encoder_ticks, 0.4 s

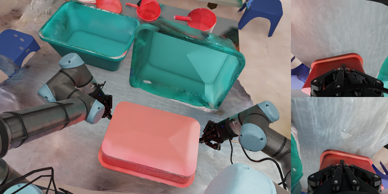R joints 68 -88 125 -108 -67 -132, 407 -222 99, -13 48 -87, -96 -26 0, 0. L joints 72 -85 129 -135 -119 86, 406 184 100, -13 -48 -87, 97 -25 -1, 0. Camera -6 1 956, 55 6 -84, 24 -97 9
2817,1047,3470,821,1288,549,0,2872,1079,3511,517,690,3032,0

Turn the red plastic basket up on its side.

2818,1042,3464,834,1292,548,0,2871,1070,3508,524,686,3033,0
